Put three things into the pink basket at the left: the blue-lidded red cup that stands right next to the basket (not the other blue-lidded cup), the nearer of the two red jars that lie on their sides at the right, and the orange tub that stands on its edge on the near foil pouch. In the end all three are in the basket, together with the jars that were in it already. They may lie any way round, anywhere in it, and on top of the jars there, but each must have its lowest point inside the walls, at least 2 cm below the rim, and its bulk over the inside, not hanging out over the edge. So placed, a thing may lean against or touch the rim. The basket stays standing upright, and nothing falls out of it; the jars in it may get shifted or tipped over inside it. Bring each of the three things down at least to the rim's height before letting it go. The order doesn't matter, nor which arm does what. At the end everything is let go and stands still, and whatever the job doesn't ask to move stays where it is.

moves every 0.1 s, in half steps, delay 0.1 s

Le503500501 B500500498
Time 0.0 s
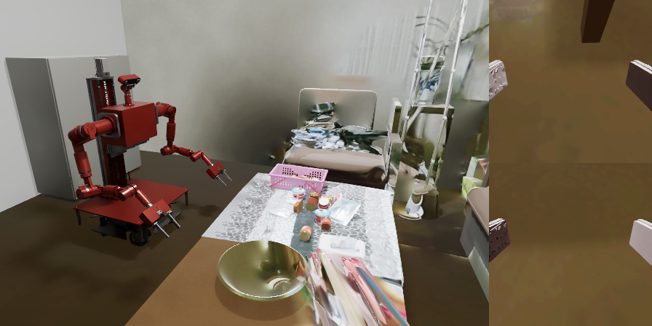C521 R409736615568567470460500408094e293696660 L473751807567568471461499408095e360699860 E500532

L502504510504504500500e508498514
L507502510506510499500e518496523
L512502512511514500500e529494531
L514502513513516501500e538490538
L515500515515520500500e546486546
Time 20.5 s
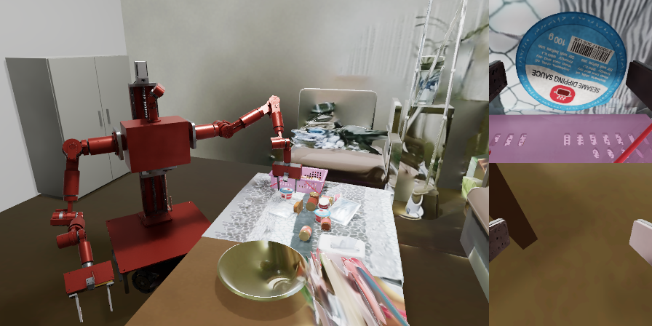C521 R367736476535567435412500453094e304696583 L565707679506599516407500536094e544583712 E574542

L499520504
L500516502
L502514502
L500508502502500500460
L500502500502500500460
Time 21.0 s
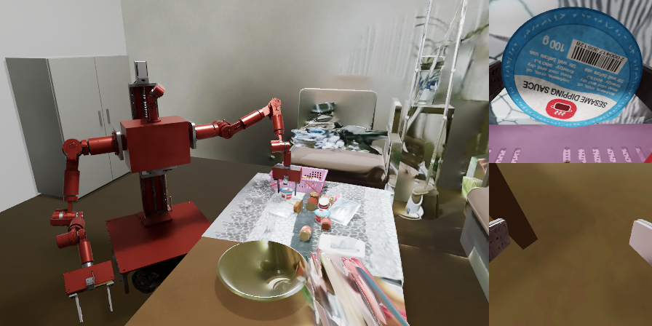C521 R367736476535567435412500453094e304696583 L565712680506599516407500536088e546586711 E574542

L500500500500500500460
L500500500500500502460
L500500498500500500460
L500490500
L500478502
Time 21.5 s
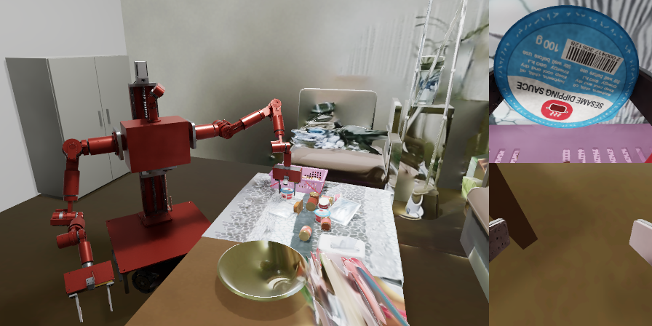C521 R367736476535567435412500453094e304696583 L565712680506598517407499536081e546586711 E574542

L498474500
L502474498
L502474498
L500474500
L500474500e491490514
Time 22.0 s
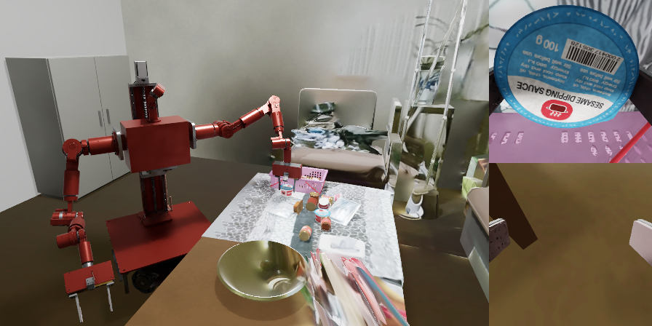C521 R367736476535567435412500453094e304696583 L564706680505598517407499536081e544582712 E574542

L500474500e493492515
L500474498
L500472498
L500474498
L500476500
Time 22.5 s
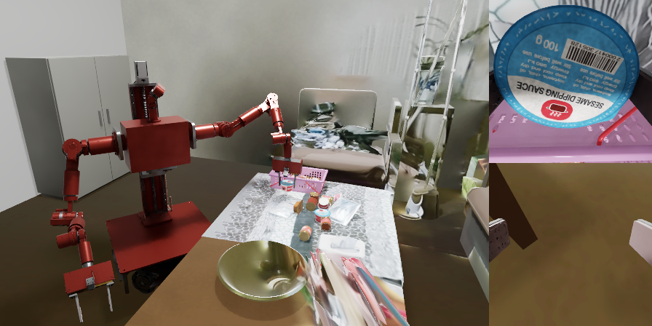C521 R367736476535567435412500453094e304696583 L564699680505598517407499536081e541579715 E574542

L500474500
L500474498
L500474498
L500474500
L500472500
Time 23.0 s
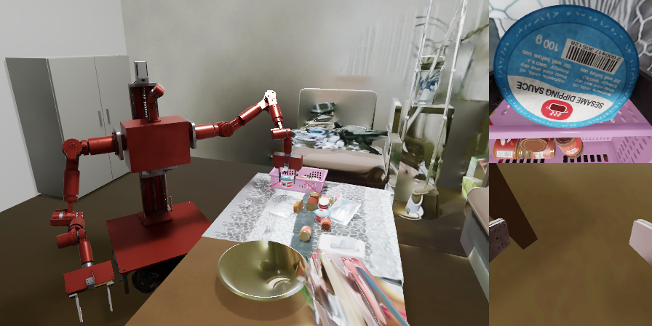C521 R367736476535567435412500453094e304696583 L564692680505598517407499536081e539575716 E574542

L500474498
L500474498
L500474500
L500486500
hold
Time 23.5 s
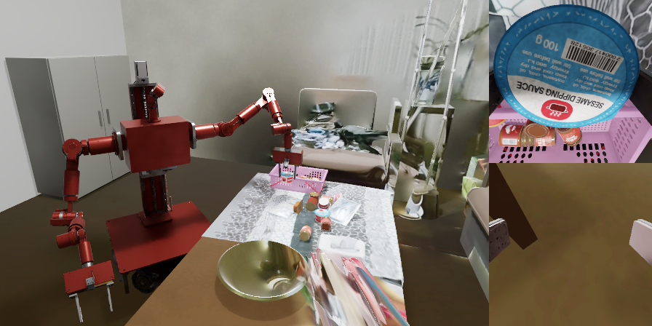C521 R367736476535567435412500453094e304696583 L564686680505598517407499536081e536572718 E574542

hold
hold
L502500498e502502500
L508500491500504500490e504508499
L512498482500510500490e509512498
L517500477500514498490e513518495
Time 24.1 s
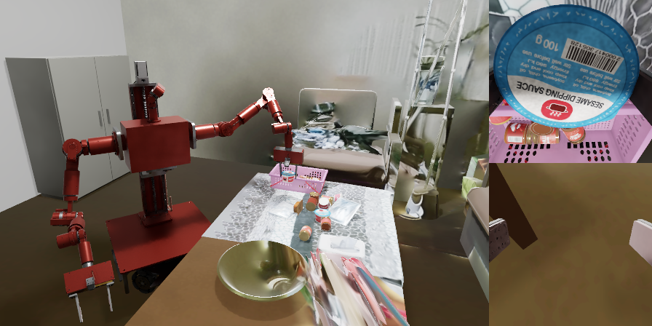C521 R367736476535567435412500453094e304696583 L566685679506598516408500538081e537573718 E574542

L525500471501518496490e517526496
L530498464499520496490e520532494
L533496460499522496490e522538494
L536496459499522494490e524544495
L538496457499522494490e524552495
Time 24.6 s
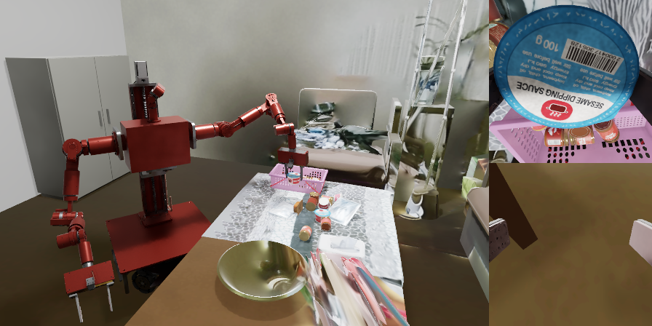C521 R367736476535567435412500453094e304696583 L574684670513598514416504555081e542581716 E574542

L539494459499522496490e523556497
L542494464497518493490e522562501
L542492474497514493490e519566506
L544492487497512495490e514568509
L543494499497508495490e511570515
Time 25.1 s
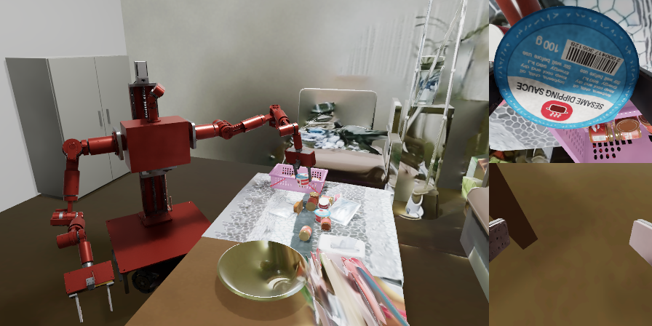C521 R367736476535567435412500453094e304696583 L585681660522597509428510569081e547597716 E574542

L542496515497502495490e506574518
L540498533e501574523
L538502551498494500490e495574525
L532508572500490502490e489572530
L524512587502486502490e485570534
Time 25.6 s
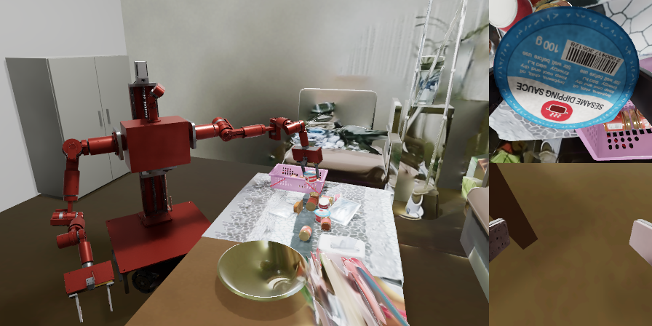C521 R367736476535567435412500453094e304696583 L597680668525597507429514569081e547616722 E574542

L518510596499484504490e480566535
L510512606501482506490e476562536
L500518616503480507490e472556537
L489518616503480507490e469550538
L481516617502478509490e468544536
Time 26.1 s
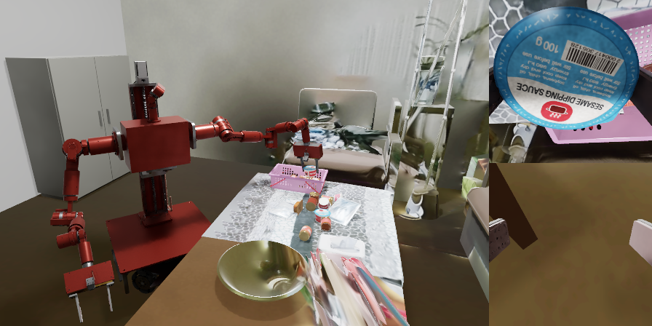C521 R367736476535567435412500453094e304696583 L600682696520597511418510557081e542632731 E574542

L472518611500480510490e468538534
L468516602500482508490e469534532
L468512591502482509490e472528527
L469510577500484508490e477520522
L470508561501488506490e479516520
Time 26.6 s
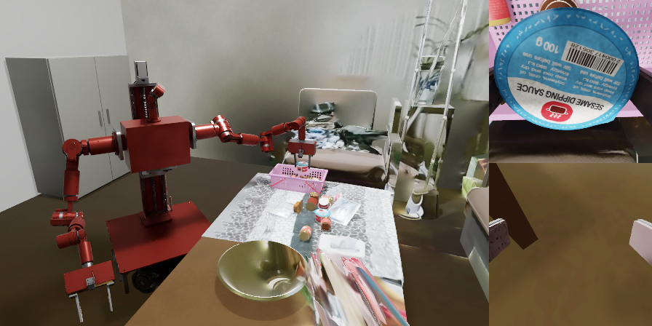C521 R367736476535567435412500453094e304696583 L593686723510598515409503542081e534642739 E574542

L478506544501492504490e484512515
L486504526e490506508
L494502511e495504503
L497502503
hold
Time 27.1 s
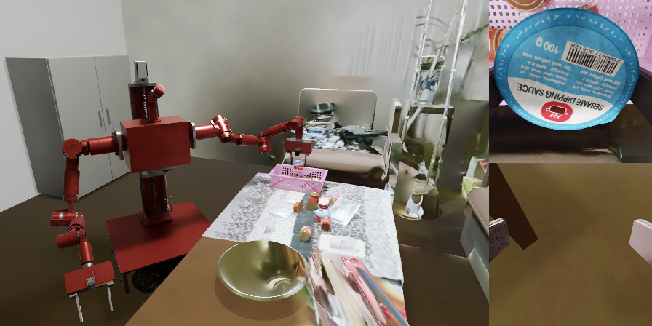C521 R367736476535567435412500453094e304696583 L589687731506599516407500537081e531644742 E574542

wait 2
L502514500e497496505
L506544499e488490520
L502566498e481484531
L498554502e484486525
L497524503e494492511
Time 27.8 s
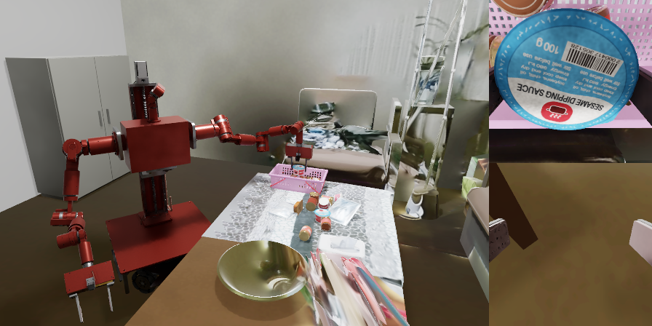C521 R367736476535567435412500453094e304696583 L590696731506599515407500537081e528642746 E574542

L498504502
hold
hold
hold
L502500502500498500514
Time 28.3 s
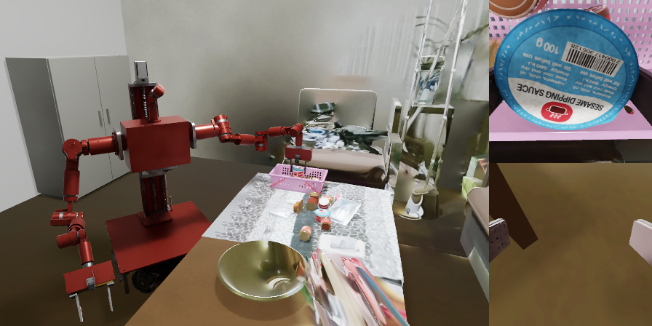C521 R367736476535567435412500453094e304696583 L589698731506599516407500537081e527642747 E574542

L502502502500496502514
L500490500500498502509
L500480500
L502476500
L500478500
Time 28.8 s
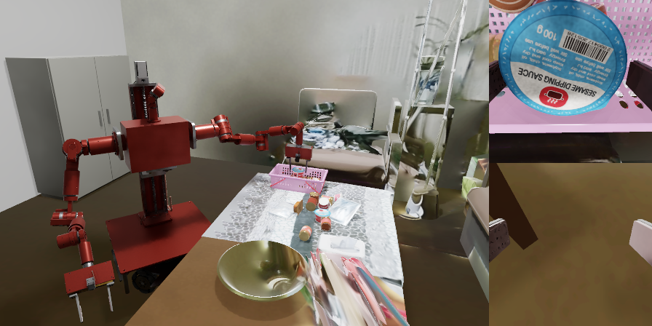C521 R367736476535567435412500453094e304696583 L589696732505599516406499535095e528641747 E574542

L500476500
L500476500
L500478500
L502478500
L502476500
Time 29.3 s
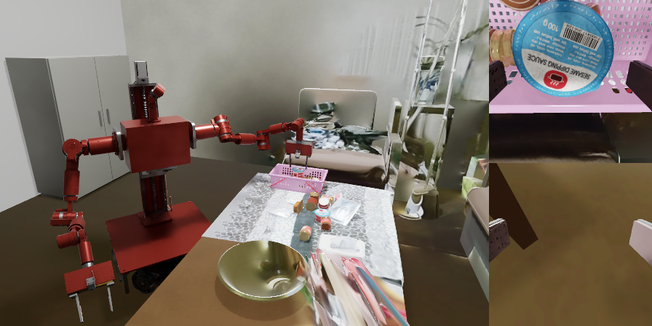C521 R367736476535567435412500453094e304696583 L589690732505599516406499535095e530640746 E574542

L500476500
L500478500500500500470
L500478500500500500470
L500486500500500500486
hold
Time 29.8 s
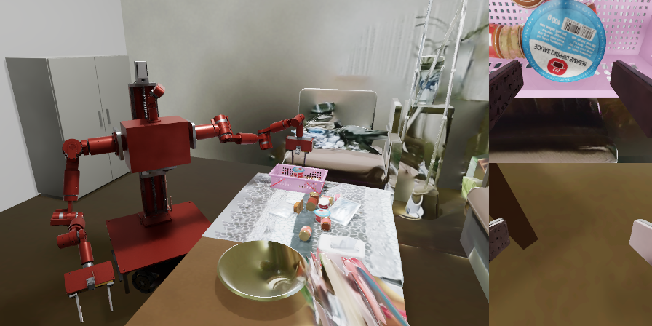C521 R367736476535567435412500453094e304696583 L589684732505599516406499535068e531638744 E574542

hold
hold
hold
L506498493500500498500e502496498
L523490470499502496500e513484488
L545480436498504491500e528470473
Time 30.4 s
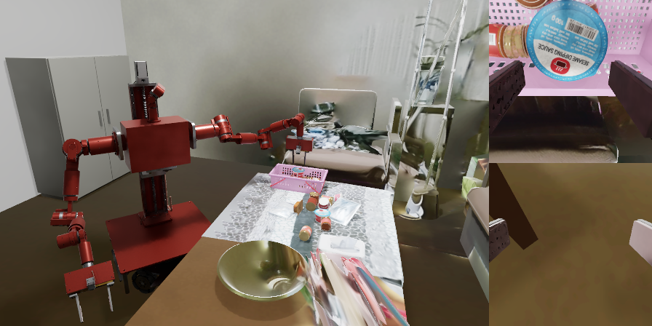C521 R367736476535567435412500453094e304696583 L590683730506599516407500535066e533637743 E574542

L558472402497506487500e540456459
L566468369495510487500e547444443
L564470338495510487500e551436425
L555474307493510486500e551434407
L535484286490512490500e546438393
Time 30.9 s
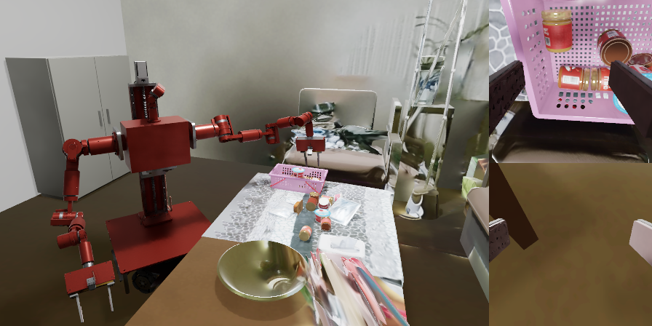C521 R367736476535567435412500452094e304696583 L606675697519598510410513541066e543624728 E574542

L514492268488512491500e537442377
L489508260485510493500e525450368
L462522254484510497500e514458360
L437534265485508501500e500470359
L417544279485506505500e487482362
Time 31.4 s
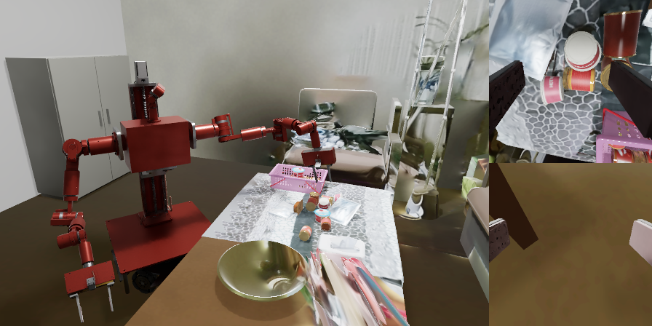C521 R367736476535567435412500452094e304696583 L603677627525597493415525546066e550610692 E574542

L403552299484504507500e477490370
L396552328486504507500e471498387
L400548357490504508500e468504401
L412542389492502507500e468506419
L429532419493500505500e475506444
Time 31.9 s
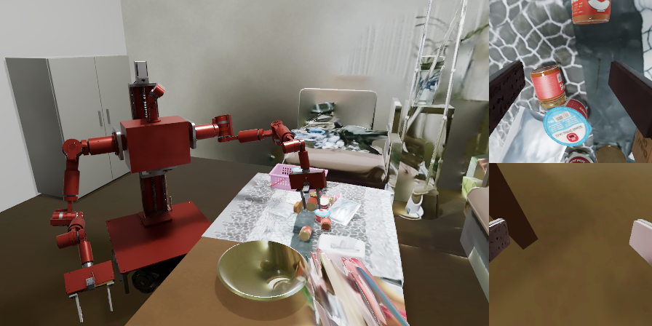C521 R367736476535567435412500453094e304696583 L580689586519597482414525545066e545608665 E574542

L459520454e484504468
L485508484e495502487
hold
hold
hold
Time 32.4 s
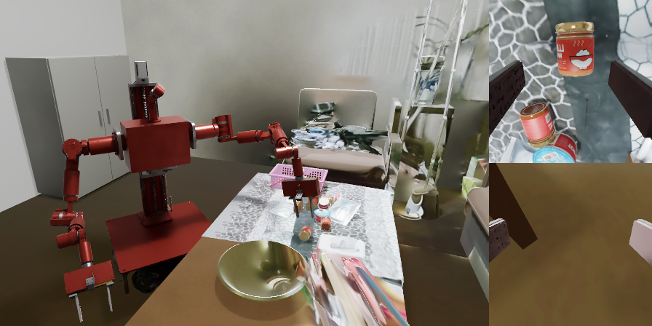C521 R367736476535567435412500453094e304696583 L571692577517596480414525545066e542609657 E574542

hold
L498510498500498502500
L497522495501496504500
L497526493
L495526493502498502500
L497524495501496504500
L497524495501496504500
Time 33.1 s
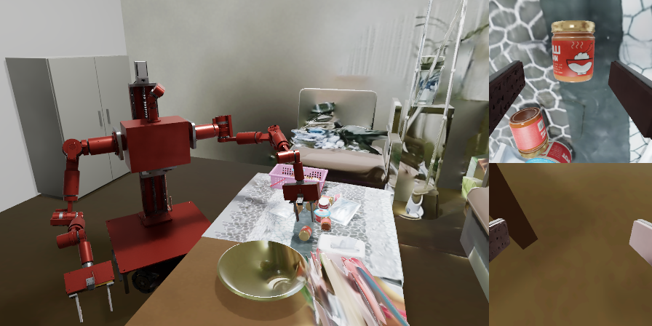C521 R367736476535567435412500453094e304696583 L572698576515597481412522542066e541612654 E574542

L499526496
L501526494
L503524495
L503524495
L503526497
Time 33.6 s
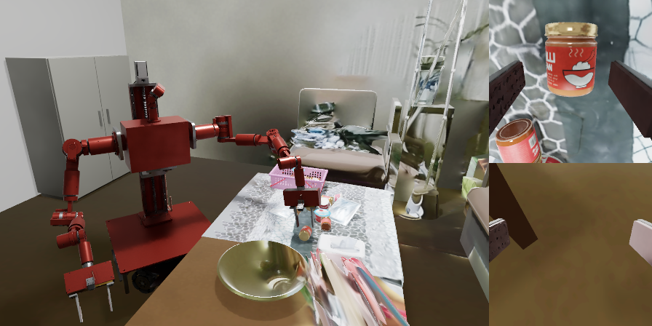C521 R367736476535567435412500453094e304696583 L572704575514597481411521540066e539616651 E574542

L503526497
L503522497
L501520496
L501516496
L501514496
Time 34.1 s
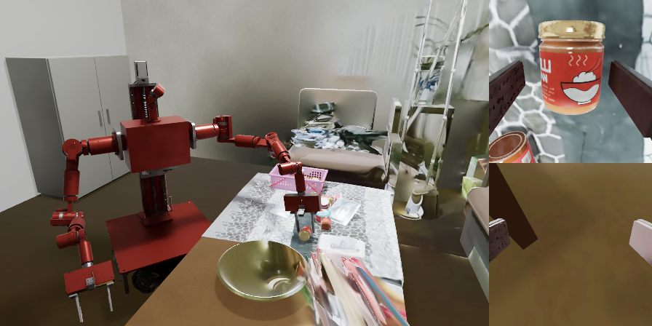C521 R367736476535567435412500453094e304696583 L573710574514597481411521540066e537620649 E574542

L500508498500500500460
L500502500500500500460
L502500500500500500460
L500500500500500500460
L500498500500500500460
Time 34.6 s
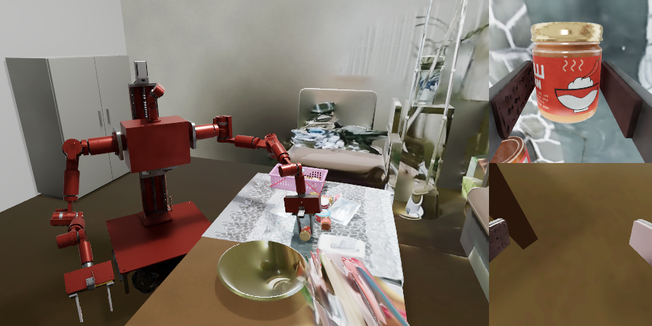C521 R367736476535567435412500453094e304696583 L573712573514597481411521540049e537621648 E574542

L500498500500500500460
L500488500
L500478500
L500474500
L500472498
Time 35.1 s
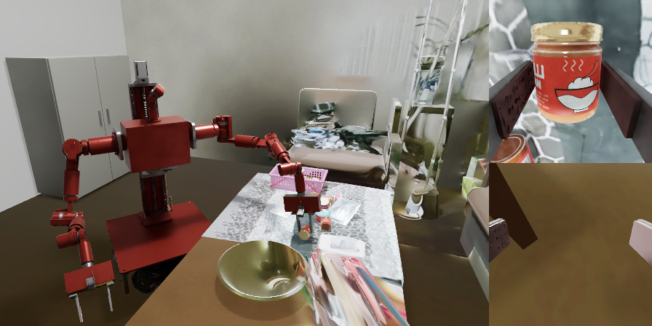C521 R367736476535567435412500453094e304696583 L572710573514597482411520541049e537620648 E574542

L502472500
L500472500
L500472500
L500474500
L500472500
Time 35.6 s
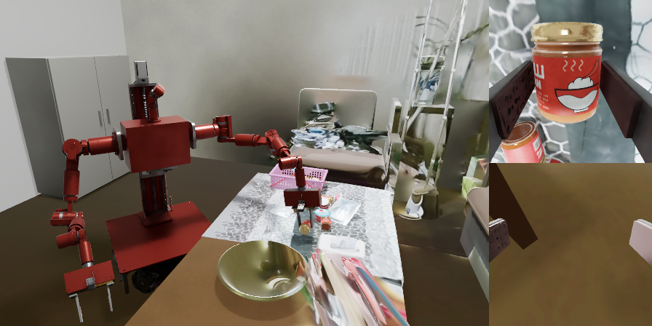C521 R367736476535567435412500453094e304696583 L572703573514597482411520541049e537616649 E574542

L500472498
L502472498
L500474500
L500472500
L500472500
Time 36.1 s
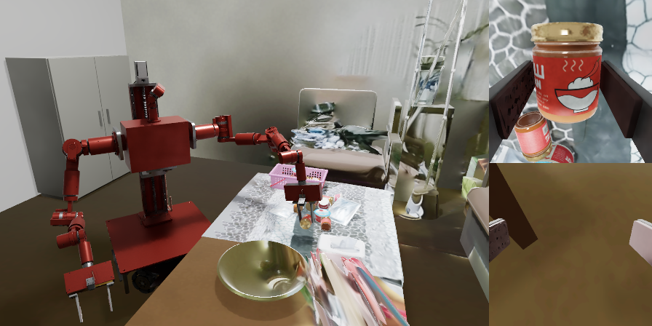C521 R367736476535567435412500453094e304696583 L573696573514597482411521541049e537612649 E574542

L500472500
L500474500
L500486500
L500496500
hold
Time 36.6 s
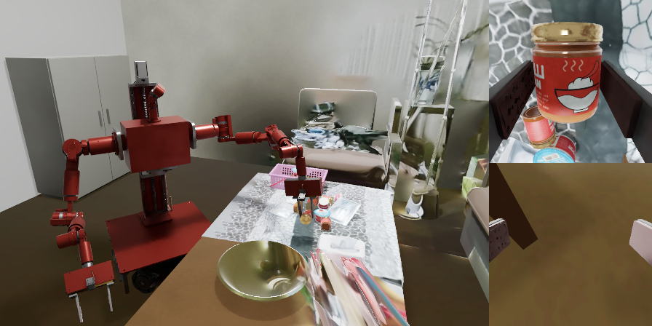C521 R367736476535567435412500453094e304696583 L573690573514597482411521541049e537610650 E574542

hold
L503498505e502500502
L513494523504504501490e509498514
L526490549506506501490e520496531
L537488574508508502490e530494551
L547484596508512502490e536496569
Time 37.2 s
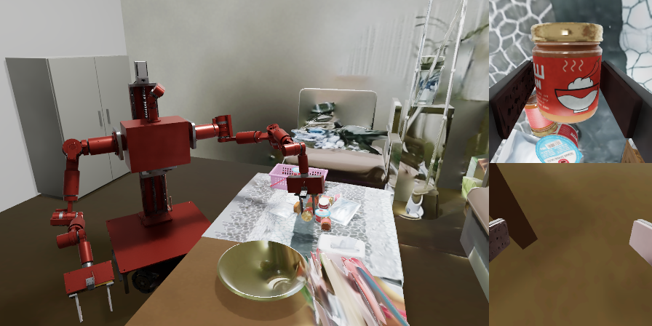C521 R367736476535567435412500453094e304696583 L577689583512598485413518546049e541609657 E574542

L549480615509514504490e539496584
L551476634509514504490e538500598
L546476647509516506490e533504611
L541478662509520506490e527510622
L531480670507522506490e519516631
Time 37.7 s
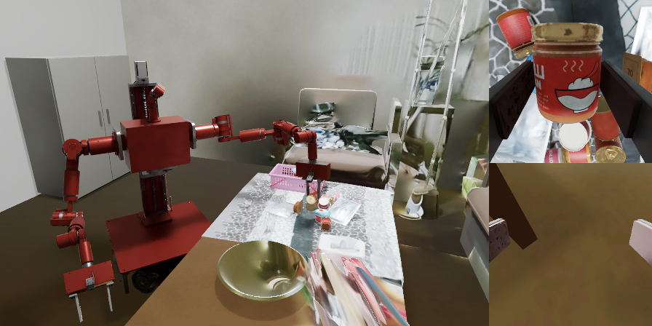C521 R367736476535567435412500453094e304696583 L589683620506600492422509562049e549610683 E574542

L520484674505522507490e508524635
L510488680503522507490e495532636
L497492677503522507490e484540634
L485498675503522507490e471546627
L472504670501522506490e460552620
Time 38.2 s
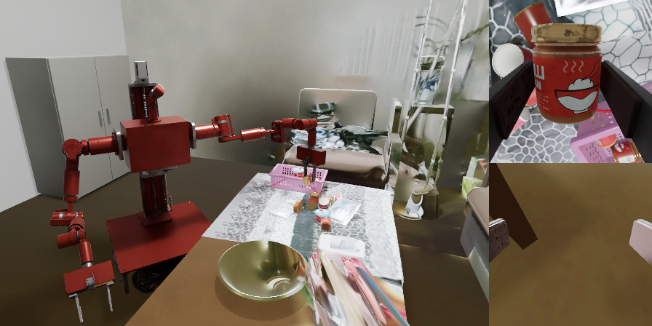C521 R367736476535567435412500453094e304696583 L591680663499600495437503577049e548618715 E574542

L462510659499518506490e449556612
L452516649501518504490e444558598
L447520634499516504490e439558583
L444522617497514505490e440556571
L444520600499512504490e443550555
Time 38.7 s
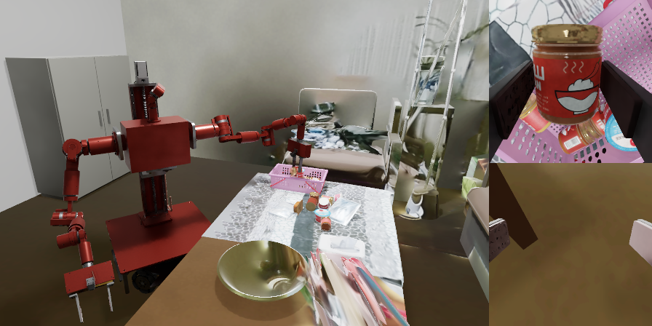C521 R367736476535567435412500453094e304696583 L579683702493600496452501588049e535632741 E574542

L448520581499510504490e448544542
L456518562499508504490e456536531
L466512544e469526522
L480506524500502500490e481514512
L494502509e493504503
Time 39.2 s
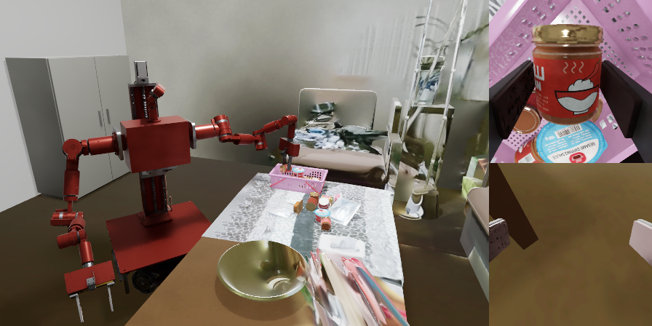C521 R367736476535567435412500452094e304696583 L567688720490599496459500591049e523642751 E574542

hold
hold
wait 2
L500510498e498498502
L508536493e494494509
L510564492e488490516
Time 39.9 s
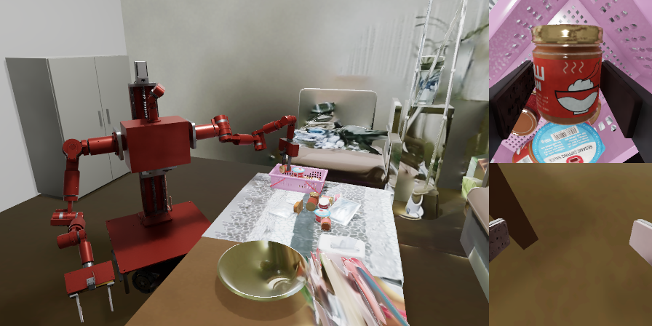C521 R367736476535567435412500452094e304696583 L567690720491599495460500591049e522642752 E574542

L507584495e484486519
L504588501e484486519
L496576507e486488515
L496550507e492492510
L497520503e497496503
